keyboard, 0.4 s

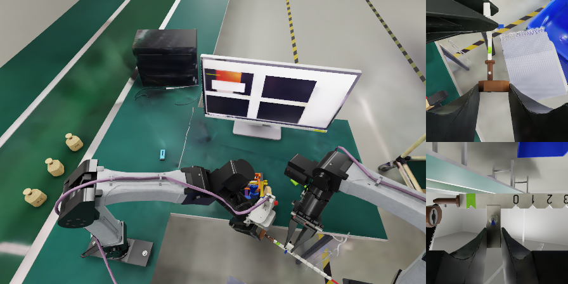R 200 651 164, -41 72 -56, 82 2 -57, 16. L 131 666 200, 73 47 -49, -58 6 -81, 33. Camera 869, 0 79 61, 100 0 0

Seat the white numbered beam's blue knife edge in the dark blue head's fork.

R> x16 L> r1 x33
